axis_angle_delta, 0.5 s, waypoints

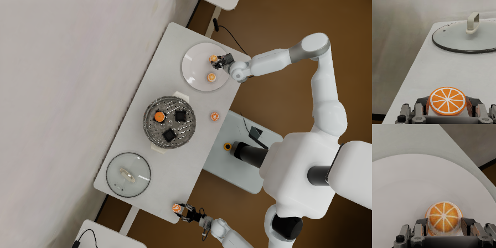R 551 -421 58, 50 -26 -82, -46 -89 1, 47. L 338 518 47, 88 19 -43, 17 -98 -9, 53. Camera 511 78 1466, 1 -4 -100, -89 -45 1

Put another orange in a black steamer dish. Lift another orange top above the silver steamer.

right position: 1.8 11.4 14.9; rotation: 0.00 -0.02 1.00 27.6; gripper: 3.7
left position: 4.0 -5.0 5.9; rotation: 0.82 -0.31 -0.48 33.2; gripper: 4.3
